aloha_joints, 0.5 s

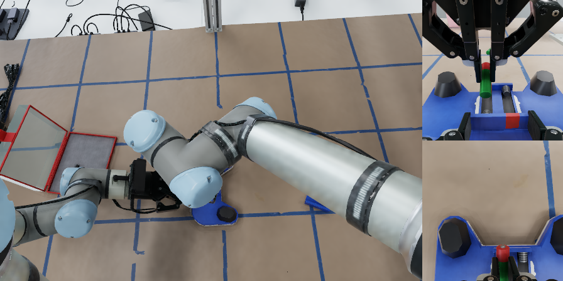R joints 129 -64 97 -112 -105 130, 404 22 82, 0 -34 -94, -100 0 0, 13. L joints -76 -117 -139 -50 23 128, 389 76 50, 0 -95 -31, -100 0 0, 62. Camera 171 -12 823, 42 4 -91, -3 -100 -6
[-1.330, -2.036, -2.430, -0.879, 0.410, 2.228, 0.71, 2.244, -1.110, 1.693, -1.947, -1.841, 2.264, 0.15]

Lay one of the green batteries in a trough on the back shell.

[-1.330, -2.036, -2.430, -0.879, 0.410, 2.228, 0.26, 2.252, -1.101, 1.688, -1.945, -1.845, 2.266, 0.00]
